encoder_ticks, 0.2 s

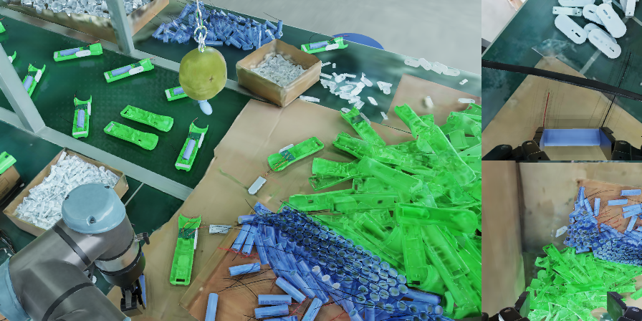R joints 46 -128 110 -94 -71 -42, 369 -288 417, 48 -2 -88, -2 100 -3, 87. L joints 77 -102 146 -134 -90 38, 313 296 33, 0 0 -100, 78 63 0, 65. Camera 160 -10 773, 57 28 -77, 45 -89 0
2567,594,3298,974,1237,1569,87,2926,888,3711,524,1023,2482,65

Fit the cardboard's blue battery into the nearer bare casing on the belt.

2567,594,3298,974,1237,1569,87,2926,855,3693,573,1024,2482,25
